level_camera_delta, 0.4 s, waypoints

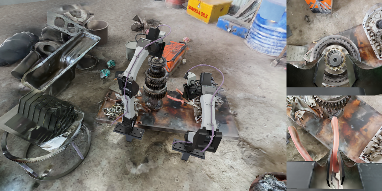R 272 727 716, -42 59 69, 86 1 51, 13. L 107 586 964, 40 54 74, 88 -1 -47, 45. Camera 1095, 1 72 70, 100 -1 0

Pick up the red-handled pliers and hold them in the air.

R500500500500500500487 L497501498504499498486
